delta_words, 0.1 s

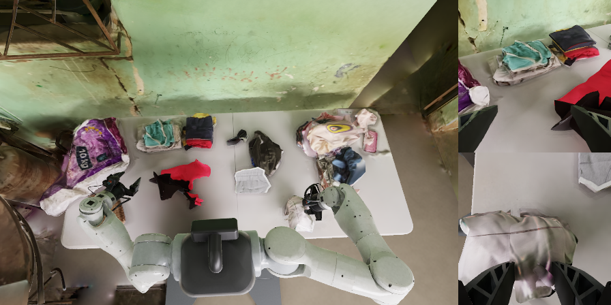R 349 1189 208, -27 96 1, -7 -3 100, 32. L -459 1130 331, 28 61 74, 94 1 -35, 80. Camera 1321, 0 93 37, 100 1 0

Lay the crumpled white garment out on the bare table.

R right 9 down 15 near 9 tipaway 0 close 32
